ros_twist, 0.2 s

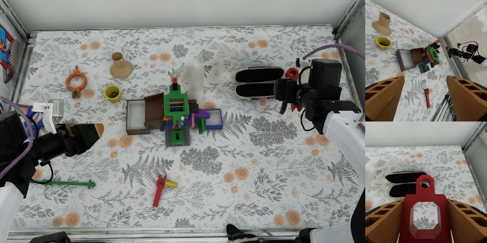R 440 -321 133, 72 -4 -70, -4 -100 1, 68. L 289 224 194, 59 -71 -39, -33 -65 69, 75. Camera 5 -2 845, 42 0 -91, -1 -100 -1

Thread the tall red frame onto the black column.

right_twist: {linear: {x: -0.009, y: 0.072, z: 0.028}, angular: {x: -0.01, y: 0.02, z: 0.02}}
right_gripper: {position: 0.056}
left_twist: {linear: {x: -0.025, y: 0.032, z: 0.031}, angular: {x: -0.08, y: 0.17, z: 0.12}}
left_gripper: {position: 0.074}
